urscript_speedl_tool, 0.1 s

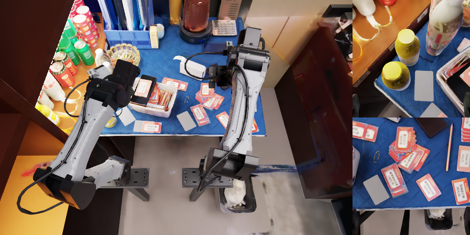R 181 571 443, 0 89 45, 100 1 -1, 98. L -239 609 410, -46 72 52, 77 3 64, 97. Camera 869, 1 88 47, 100 -1 0

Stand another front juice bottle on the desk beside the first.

speedl(in_tool([0.000, 0.000, 0.000, 0.00, 0.00, 0.00]), a=5) # right
rq_move(0) # right
speedl(in_tool([0.000, 0.000, 0.000, 0.00, 0.00, 0.00]), a=5) # left
rq_move(0) # left
